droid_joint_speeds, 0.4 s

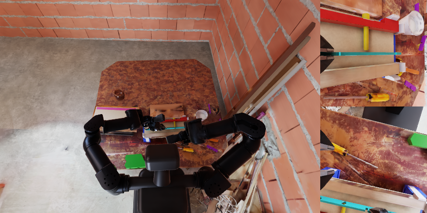R joints -126 -50 110 -151 -79 68 19, 268 -146 225, 10 11 -99, 96 24 13, 32. L joints -84 38 -102 -107 63 34 -21, 410 -26 114, 2 -64 -77, -100 -2 -1, 6. Camera -90 4 1328, 49 -1 -87, -4 -100 -1

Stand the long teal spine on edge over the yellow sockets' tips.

[0.00, 0.00, 0.00, 0.00, 0.00, 0.00, 0.00, 0.68, 0.02, -0.01, -0.01, 0.02, -0.02, -0.02, 0.00, 1.00]
